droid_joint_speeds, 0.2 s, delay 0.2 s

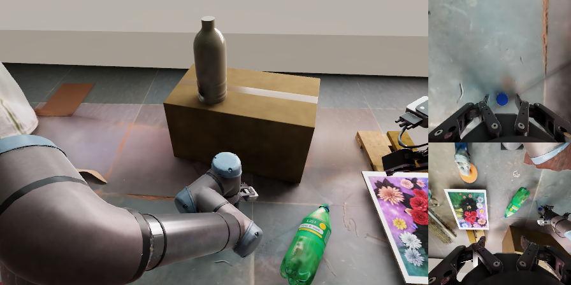R joints 44 -127 111 -95 -71 -41, 370 -358 426, 47 -2 -88, 2 100 -1, 88. L joints 45 -66 113 -137 -90 48, 477 7 18, 0 0 -100, 100 -4 0, 65. Camera -8 -3 866, 72 6 -69, 3 -100 -5

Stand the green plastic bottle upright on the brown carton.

[0.00, 0.00, 0.00, 0.00, 0.00, 0.00, 0.00, 0.00, 0.00, 0.00, 0.00, 0.00, 0.00, 0.30]
